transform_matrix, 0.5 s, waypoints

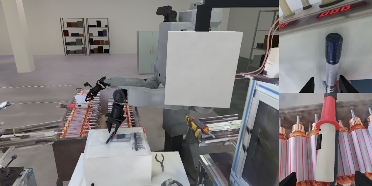R 687 -284 164, 69 -22 -69, -32 -95 -2, 67. L 606 358 201, 25 5 -97, -83 52 -19, 28. Camera 765 1237 747, -32 -88 -34, -94 34 0
right matrix: 0.653 -0.315 0.689 0.687 -0.229 -0.949 -0.217 -0.284 0.722 -0.016 -0.692 0.164; gripper: 0.067
left matrix: -0.492 -0.833 0.253 0.606 -0.854 0.518 0.047 0.358 -0.170 -0.193 -0.966 0.201; gripper: 0.028

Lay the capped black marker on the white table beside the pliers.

right matrix: 0.651 -0.306 0.695 0.687 -0.222 -0.952 -0.211 -0.283 0.726 -0.017 -0.688 0.165; gripper: 0.068
left matrix: -0.490 -0.835 0.251 0.606 -0.854 0.517 0.053 0.360 -0.175 -0.189 -0.966 0.200; gripper: 0.000
